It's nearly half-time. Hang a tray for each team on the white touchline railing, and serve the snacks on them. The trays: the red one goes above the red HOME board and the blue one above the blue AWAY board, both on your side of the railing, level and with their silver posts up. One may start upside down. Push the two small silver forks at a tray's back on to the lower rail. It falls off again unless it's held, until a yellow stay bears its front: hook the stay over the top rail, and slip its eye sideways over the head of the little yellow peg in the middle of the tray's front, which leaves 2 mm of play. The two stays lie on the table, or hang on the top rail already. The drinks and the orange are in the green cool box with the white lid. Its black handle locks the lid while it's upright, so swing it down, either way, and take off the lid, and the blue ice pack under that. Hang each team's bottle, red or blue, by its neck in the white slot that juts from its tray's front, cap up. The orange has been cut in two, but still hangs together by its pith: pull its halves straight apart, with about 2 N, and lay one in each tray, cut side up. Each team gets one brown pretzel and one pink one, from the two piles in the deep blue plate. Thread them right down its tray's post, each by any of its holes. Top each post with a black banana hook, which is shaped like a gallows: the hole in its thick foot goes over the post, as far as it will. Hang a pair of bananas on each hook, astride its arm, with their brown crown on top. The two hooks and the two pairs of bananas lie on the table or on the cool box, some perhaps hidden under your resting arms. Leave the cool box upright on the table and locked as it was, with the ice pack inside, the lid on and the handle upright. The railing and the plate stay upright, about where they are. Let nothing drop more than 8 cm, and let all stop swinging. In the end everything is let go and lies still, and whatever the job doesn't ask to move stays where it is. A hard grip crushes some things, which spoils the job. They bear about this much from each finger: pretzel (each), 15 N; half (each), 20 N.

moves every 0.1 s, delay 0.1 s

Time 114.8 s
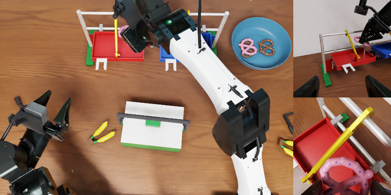C570 R487679365455579542566498575050 L447664314537503593593500463051

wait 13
R500500500501499500500
R499501500503499500500
R500502500
R501500499
R501495499
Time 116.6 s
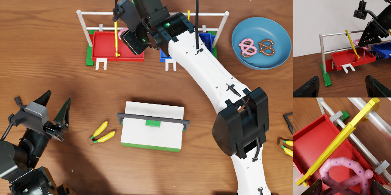C570 R486682365455579542566497575050 L447664314537503593593500463051

R501495499
R501495499
R500494499
R500498499
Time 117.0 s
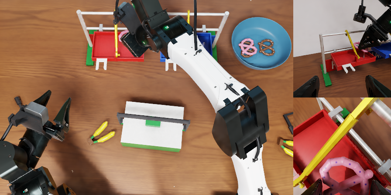C570 R486685365455579542566497575050 L447664314537503593593500463051

R500503499
hold
R501500499
R501498500
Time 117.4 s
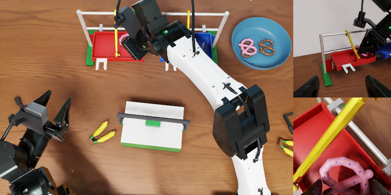C570 R486690365455579542566497575050 L447664314537503593593500463051

R501500500
R501497499
R501494500
R500494501
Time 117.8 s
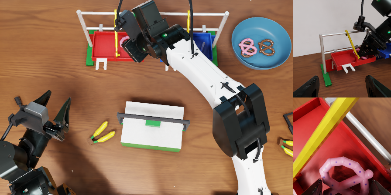C570 R486693365455579542566497575050 L447664314537503593593500463051

R500496500
R500497500
R501499500
R501497499
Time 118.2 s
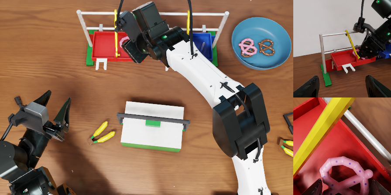C570 R486694365455578543566497575050 L447664314537503593593500463051

R502497499
R502496499
R502496499
R502495499
R502495499
R501495499
